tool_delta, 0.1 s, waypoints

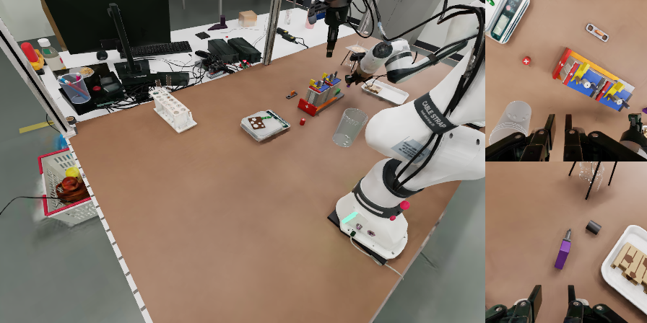R 669 607 1167, 20 74 64, 98 -20 -7, 35. L 377 359 923, 22 97 11, 24 -16 96, 16. Camera 672, 6 75 66, 100 -8 0

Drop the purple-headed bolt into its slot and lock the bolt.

R511498505495519527501 L500500500500500500501
